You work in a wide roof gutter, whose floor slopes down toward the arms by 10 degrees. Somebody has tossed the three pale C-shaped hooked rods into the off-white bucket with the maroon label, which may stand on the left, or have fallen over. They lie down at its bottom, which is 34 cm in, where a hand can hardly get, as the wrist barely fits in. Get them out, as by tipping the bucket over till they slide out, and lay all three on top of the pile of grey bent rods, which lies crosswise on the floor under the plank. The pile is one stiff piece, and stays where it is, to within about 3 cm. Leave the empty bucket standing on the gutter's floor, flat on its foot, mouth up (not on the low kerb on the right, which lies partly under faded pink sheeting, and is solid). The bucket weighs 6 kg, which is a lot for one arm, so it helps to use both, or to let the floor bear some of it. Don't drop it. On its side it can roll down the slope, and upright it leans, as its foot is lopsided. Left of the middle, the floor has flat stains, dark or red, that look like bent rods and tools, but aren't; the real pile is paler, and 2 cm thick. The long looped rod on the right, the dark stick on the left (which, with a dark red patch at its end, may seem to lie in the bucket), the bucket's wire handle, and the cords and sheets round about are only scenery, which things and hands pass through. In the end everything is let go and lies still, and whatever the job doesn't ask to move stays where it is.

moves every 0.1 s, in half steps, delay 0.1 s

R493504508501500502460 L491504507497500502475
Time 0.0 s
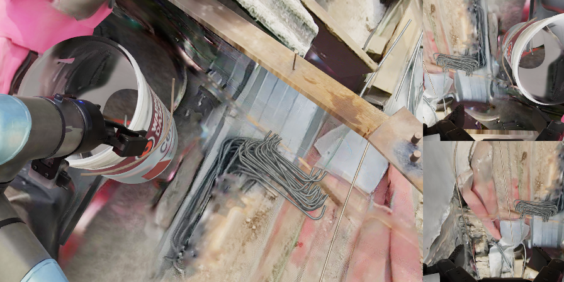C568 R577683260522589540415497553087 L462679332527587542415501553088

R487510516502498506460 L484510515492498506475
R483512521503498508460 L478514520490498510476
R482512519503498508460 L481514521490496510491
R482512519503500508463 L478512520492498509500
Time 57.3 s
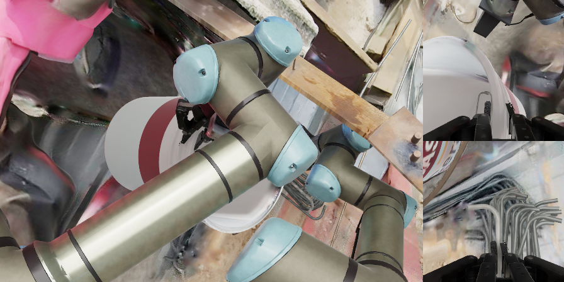C568 R543807356454588507562527573006 L488717339455588485412459523021

R498512501
R500510500
R500512500
R500510500
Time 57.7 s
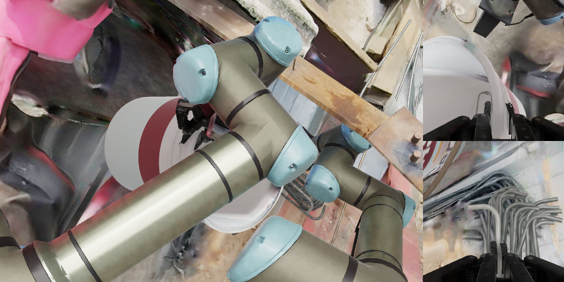C568 R543809356454588507562527573006 L488717339455588485412459523021

R500510500
R500508500
R500508500
R500508500
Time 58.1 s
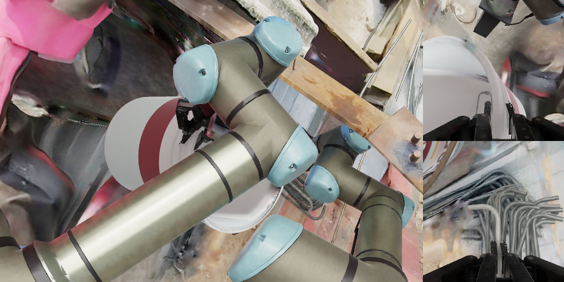C568 R543810356454588507562527573006 L488717339455588485412459523021

R501508502
R501508502
R500508500
R500508500
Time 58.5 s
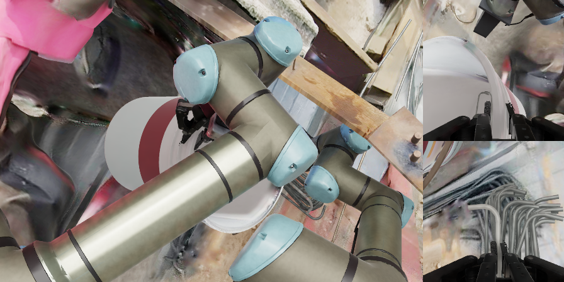C568 R543811356454588507562527573006 L488717339455588485412459523021

R500508500
R500508500
R500508500
R500506500
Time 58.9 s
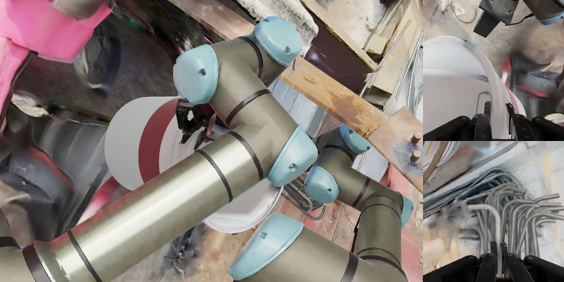C568 R543812357454588507562527573006 L488717339455588485412459523021

hold
hold
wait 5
R500500500499500498514
R500500500499500498514
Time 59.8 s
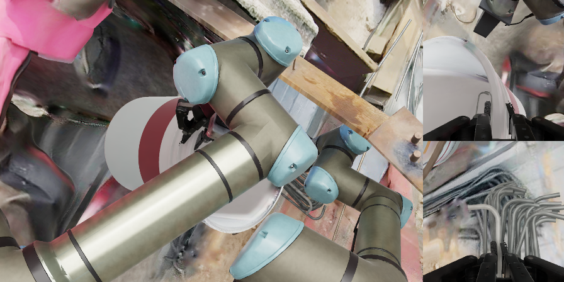C568 R543813356454588507563527573006 L488717339455588485412459523021

R500500500499500498514
R500500500498500501505
hold
hold
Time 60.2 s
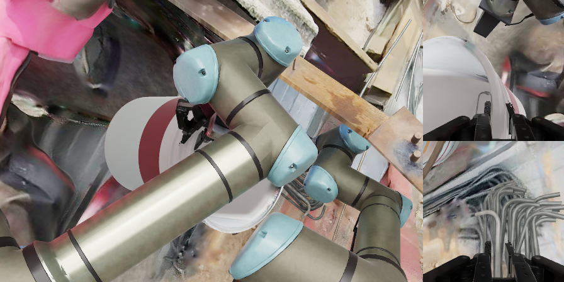C568 R543813357454588506563528573020 L488717339455588485412459523021

hold
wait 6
R503476498
R506454495
R514432492507500505500
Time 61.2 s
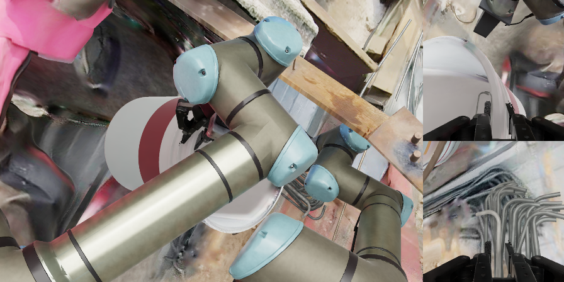C568 R543811356454588506562528573020 L488717339455588485412459523021

R517428486513500510500
R518428481522500518500
R514430479527500522500
R513434477534500524500
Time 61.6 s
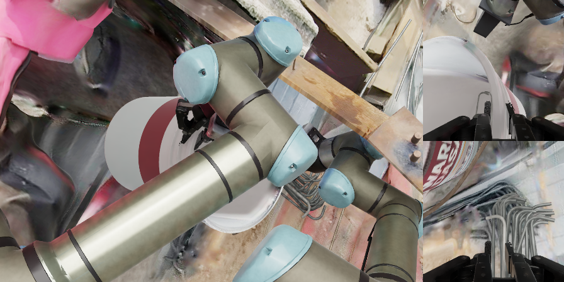C568 R546797353445582516560525576020 L488717339455588485412459523021

R513436477537502521500
R513436474541500516500
R514436473540500512500
R515430470542498505500
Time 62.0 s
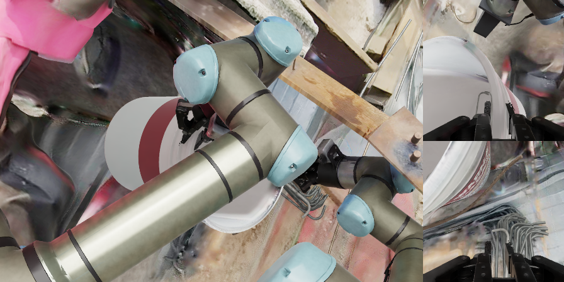C568 R549786348436569535558513581020 L488717339455588485412459523021

R514428469542500502500
R511424469542498495500
R509424470541496493500
R504426473537494486500
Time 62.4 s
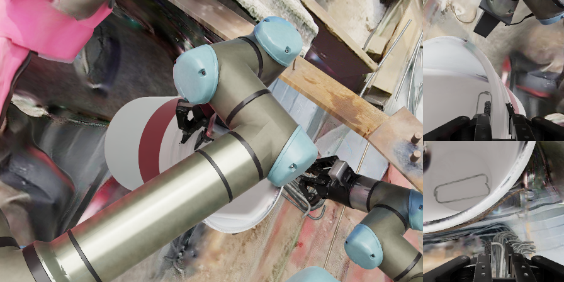C568 R551773342436558551556490582020 L488717339455588485412459523021

R500430474534494485500
R489436480529494482500
R482440484525492483500
R468448492524488481500
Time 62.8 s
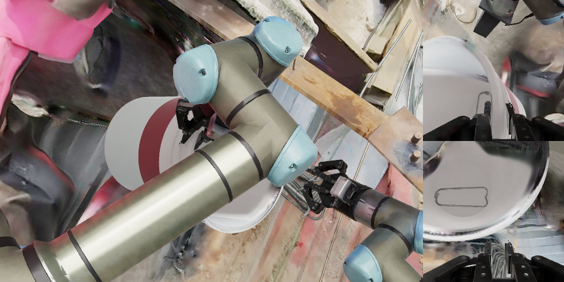C568 R550761338440554559551469580020 L488717339455588485412459523021

R458454495522484480500
R457470501518484484500
R462482504512486486500
R469492506508488488500
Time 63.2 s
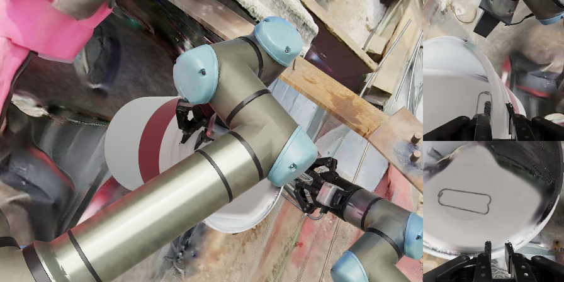C568 R543755338440553560540456580020 L488717339455588485412459523021

R469492506508488488500
R469496506510488490500
R468498508510488490500
R468500508510488490500
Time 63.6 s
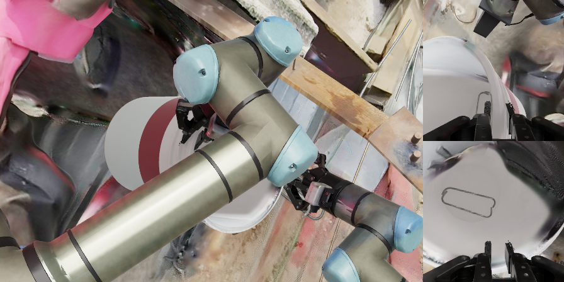C568 R537754339439554558530448580020 L488717339455588485412459523021

R466502509507486489500
R475502507507490492500
R475504507507490492500
R475504507508490491500
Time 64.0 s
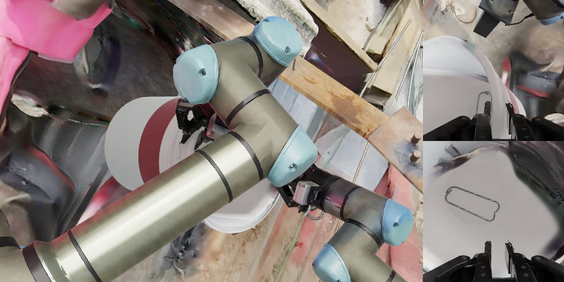C568 R533754341438555556521443579020 L488717339455588485412459523021

R466508509507486489500
R469508509507486489500
R473506508507488492500
R475506510508488491500
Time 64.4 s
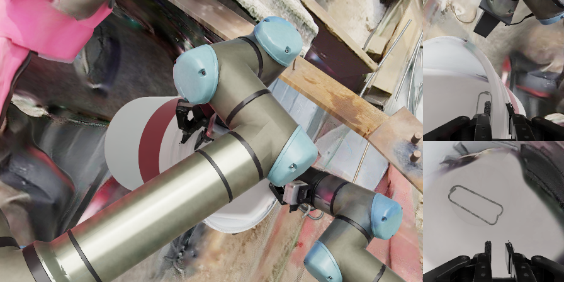C568 R527756342437557554511438578020 L488717339455588485412459523021

R473506511508488491500
R469508512508486491500
R470508511508486491500
R475508510507488492500
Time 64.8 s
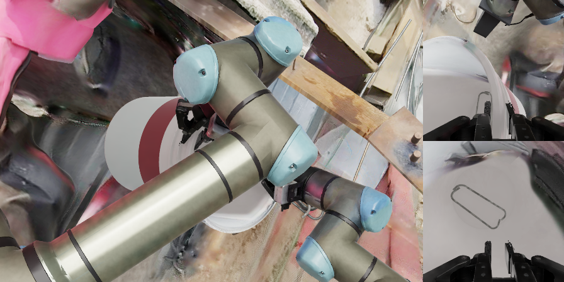C568 R522757344436557551501434575020 L488717339455588485412459523021

R475508510508488491500
R473508511508488491500
R470510511508486491500
R472510512507486489500
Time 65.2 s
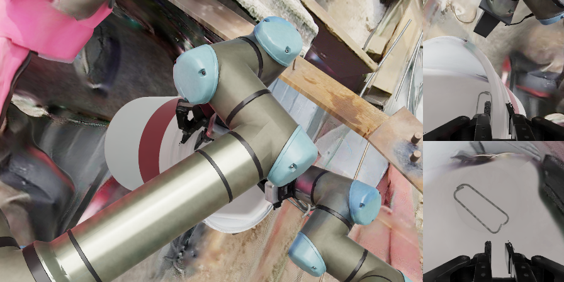C568 R517759346435559549491431571020 L488717339455588485412459523021

R479508509505490493500
R477508510505490493500
R477508510506488495500
R470510514508484491500
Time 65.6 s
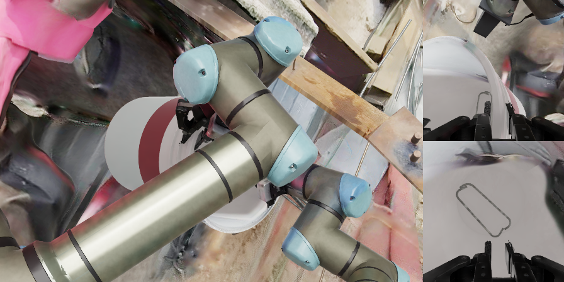C568 R513761347435560546483429568020 L488717339455588485412459523021

R472512512508486491500
R475510510507488492500
R477510510508488494500
R476510511508486494500
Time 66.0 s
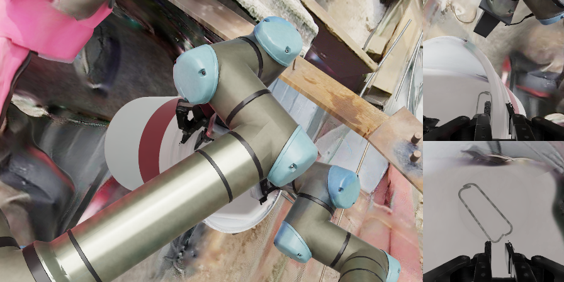C568 R508763349434561544474427563020 L488717339455588485412459523021

R472514512507486492500
R472512512507486492500
R476510511507488492500
R476510511508486494500
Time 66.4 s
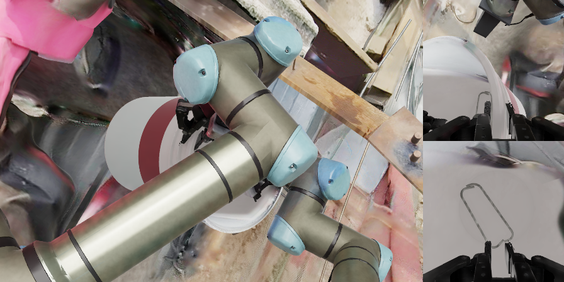C568 R504765351433562541466426558020 L488717339455588485412459523021

R476512511508486494500
R472514512508484494500
R472514512508486494500
R476512511508486494500
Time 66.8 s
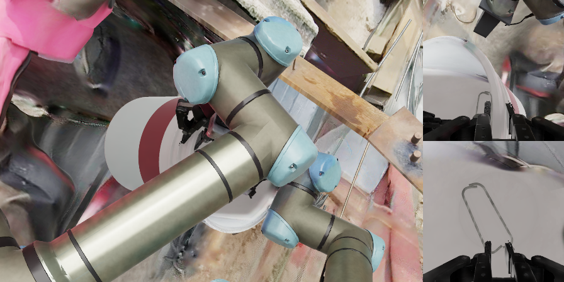C568 R499767354432563537457424549020 L488717339455588485412459523021

R476512511508488494500
R476512511508486494500
R472514512508486494500
R472514512508484494500
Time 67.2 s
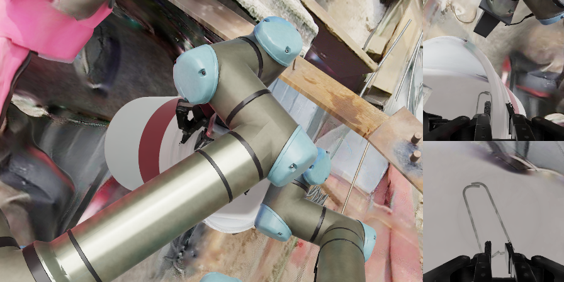C568 R494770356431564535450424542020 L488717339455588485412459523021

R473512511508486494500
R474512513508486494500
R476512511508488494500
R473514514508486494500
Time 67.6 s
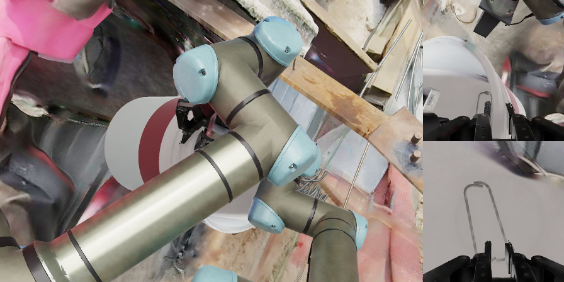C568 R490772358431565532444424533020 L488717339455588485412459523021

R473514511508486494500
R472514512508486494500
R482510506505492496500
R482510509505492496500
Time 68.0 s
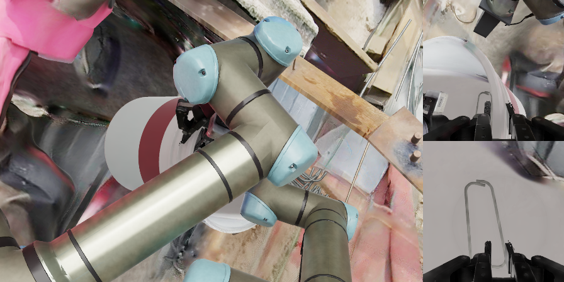C568 R485775360431566529439425525020 L488717339455588485412459523021

R480512511505492496500
R473516514508488494500
R474516513508488494500
R474514513508488494500
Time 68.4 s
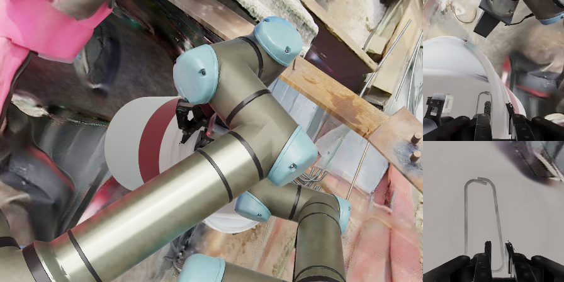C568 R481777362431567527435426518020 L488717339455588485412459523021

R474514513506488495500
R474516513505490496500
R474518513503492498500
R476518511503494498500
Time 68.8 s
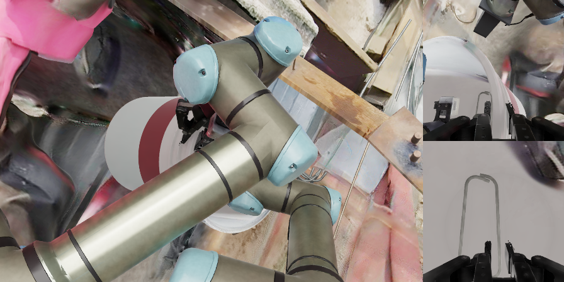C568 R477780364431568525432427512020 L488717339455588485412459523021

R476516511504494499500
R479514509504496499500
R482512509503496498500
R483510508503496498500
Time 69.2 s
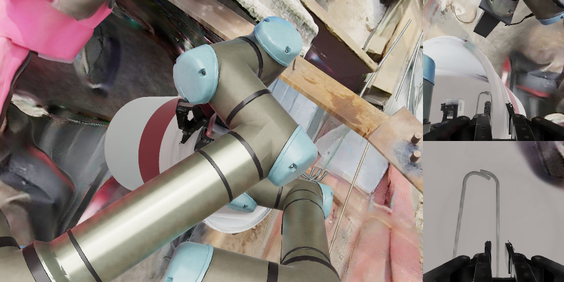C568 R473783366431568525431428508020 L488717339455588485412459523021

R488508507
R488508504
R489508506
R488510507
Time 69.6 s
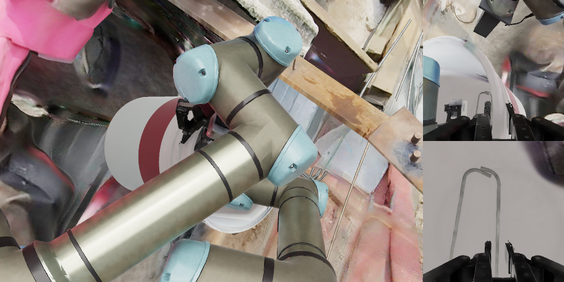C568 R471784367431568524431428507020 L488717339455588485412459523021

R489508506
R491506505
R492506503
R492506503
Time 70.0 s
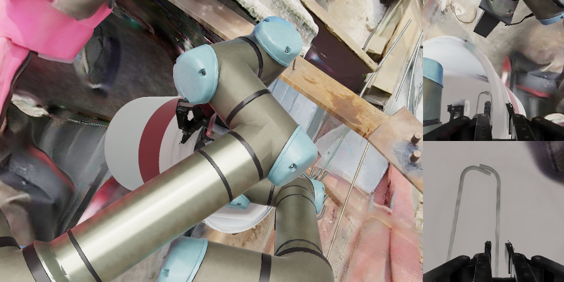C568 R470786368431568524431428507020 L488717339455588485412459523021

R492506503
R492504503
R494504505
R495504504
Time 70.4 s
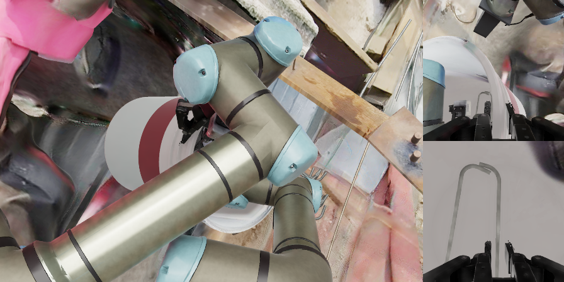C568 R469787368431568524431428507020 L488717339455588485412459523021

R495504504
R494504502
R494502502
R494502502
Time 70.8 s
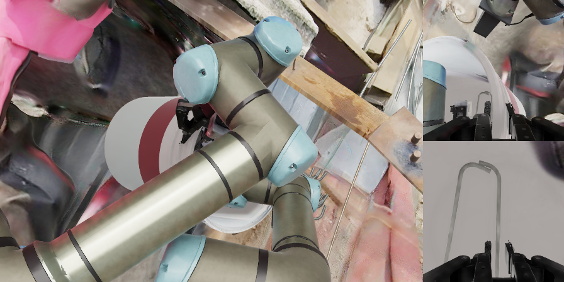C568 R468788369431568524431428507020 L488717339455588485412459523021

R494502502
R494504502
R497504502
R497504502
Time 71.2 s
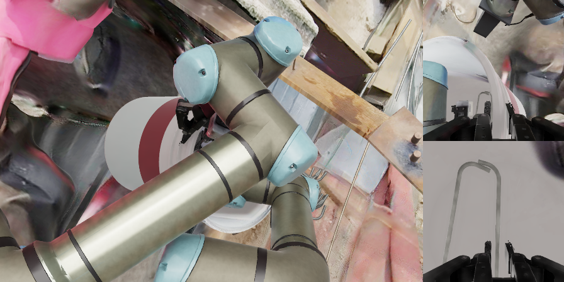C568 R467789369431568524431428507020 L488717339455588485412459523021

R495504504
R494502502
hold
hold
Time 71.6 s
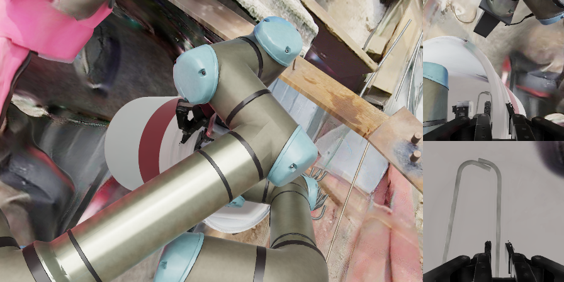C568 R467789369431568524431428507020 L488717339455588485412459523021

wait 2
R498502501
hold
R497504502
R497504502
R497504502
R497504502
R497504502
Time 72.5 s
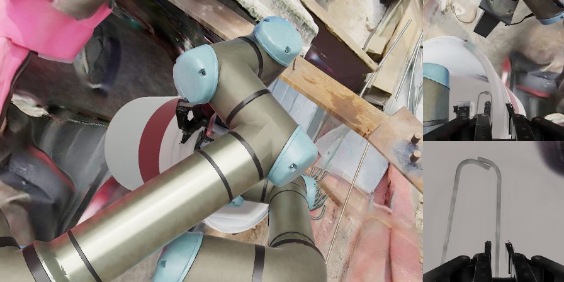C568 R466790370431568524431428507020 L488717339455588485412459523021

R495506504
R497504502
R497504502498502501500
R497504502
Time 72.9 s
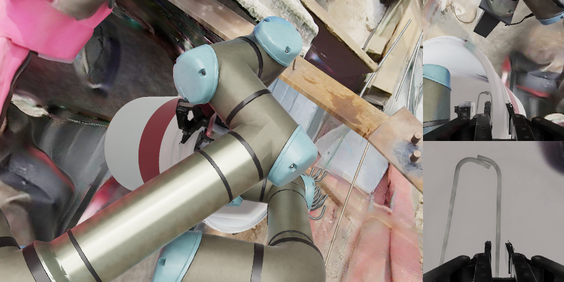C568 R465790370431568524431428507020 L488717339455588485412459523021

R497506502
R495504504
R497504502
R495504504
